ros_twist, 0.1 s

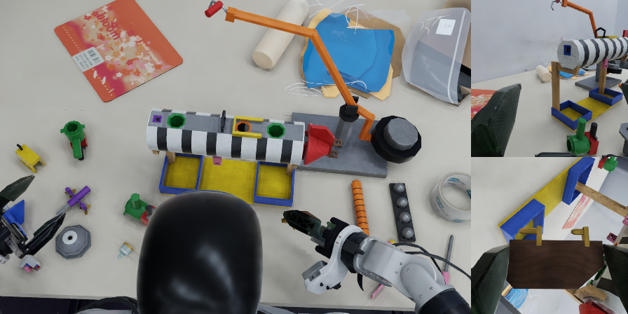R 232 -129 102, 57 66 -49, -1 60 80, 70. L 222 275 192, 70 -68 21, -70 -72 0, 81. Camera -101 -28 893, 50 1 -87, 3 -100 0

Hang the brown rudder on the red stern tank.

right_twist: {linear: {x: 0.066, y: -0.050, z: 0.089}, angular: {x: 0.61, y: -0.04, z: -0.29}}
right_gripper: {position: 0.063}
left_twist: {linear: {x: 0.000, y: 0.000, z: 0.000}, angular: {x: 0.00, y: 0.00, z: 0.00}}
left_gripper: {position: 0.082}
